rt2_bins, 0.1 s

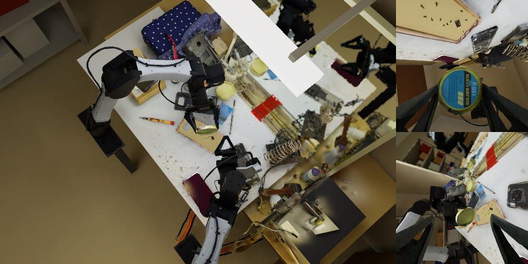R 298 -76 186, 62 71 -32, -2 -39 -92, 98. L 298 39 128, -32 -79 -53, 83 -50 25, 76. Camera 22 -255 1338, 19 24 -95, 79 -62 0

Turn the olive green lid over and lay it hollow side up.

0 128 133 124 133 129 127 0 130 127 129 127 134 130 77
